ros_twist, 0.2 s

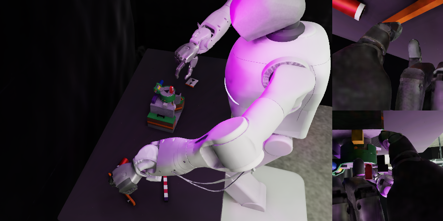R 380 -99 182, 18 46 -87, -74 -52 -43, 38, tips -51 -70 201, -48 -116 200, -28 -77 98, -6 -78 91, 12 -85 82. L 511 444 66, 22 -15 -96, 57 82 0, 19, tips -45 83 194, -44 108 194, -26 79 99, -6 81 93, 13 87 83. Camera 227 890 994, 16 -67 -72, -97 -22 0

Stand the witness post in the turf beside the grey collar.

right_twist: {linear: {x: 0.000, y: 0.000, z: 0.000}, angular: {x: 0.00, y: 0.00, z: 0.00}}
right_gripper: {position: 0.040}
right_thumb: {thumb_x: 0.000, thumb_y: 0.000, thumb_z: 0.000}
right_index: {index_x: 0.000, index_y: 0.000, index_z: 0.000}
right_middle: {middle_x: 0.000, middle_y: 0.000, middle_z: 0.000}
right_ring: {ring_x: 0.000, ring_y: 0.000, ring_z: 0.000}
right_little: {little_x: 0.000, little_y: 0.000, little_z: 0.000}
left_twist: {linear: {x: 0.005, y: -0.001, z: -0.022}, angular: {x: 0.00, y: 0.00, z: 0.00}}
left_gripper: {position: 0.021}
left_thumb: {thumb_x: 0.000, thumb_y: 0.000, thumb_z: 0.000}
left_index: {index_x: 0.000, index_y: 0.000, index_z: 0.000}
left_middle: {middle_x: 0.000, middle_y: 0.000, middle_z: 0.000}
left_ring: {ring_x: 0.000, ring_y: 0.000, ring_z: 0.000}
left_little: {little_x: 0.000, little_y: 0.000, little_z: 0.000}
